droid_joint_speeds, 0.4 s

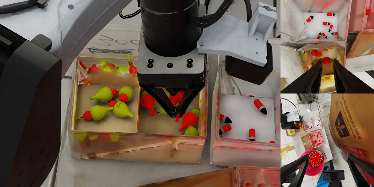R joints 15 78 98 -84 8 13, 279 -181 306, 45 -2 -89, -1 -100 1, 98. L joints -17 149 145 -87 11 61, 458 58 68, -8 -18 -98, -97 -20 11, 29. Camera 0 -3 703, 57 13 -81, 30 -95 6

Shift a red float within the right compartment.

[0.00, 0.00, 0.00, 0.00, 0.00, 0.00, 0.00, 0.01, 0.00, 0.04, -0.03, 0.00, 0.00, 0.75]
